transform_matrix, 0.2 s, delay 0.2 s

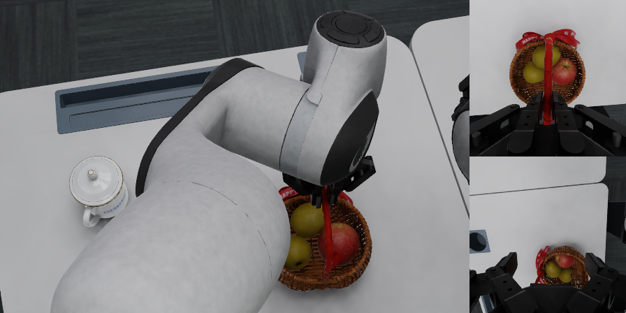R 335 -258 324, 3 2 -100, -100 3 -3, 85. L 327 -78 217, -22 -1 -97, -3 -100 2, 11. Camera 69 86 1033, 38 -5 -92, -12 -99 0
right matrix: -0.027 -0.999 0.030 0.335 -0.999 0.027 0.018 -0.258 -0.018 -0.029 -0.999 0.324; gripper: 0.085
left matrix: 0.974 -0.031 -0.223 0.327 -0.036 -0.999 -0.015 -0.078 -0.222 0.022 -0.975 0.217; gripper: 0.011

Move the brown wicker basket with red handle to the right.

left matrix: 0.979 -0.023 -0.204 0.332 -0.022 -1.000 0.009 -0.080 -0.204 -0.004 -0.979 0.220; gripper: 0.000
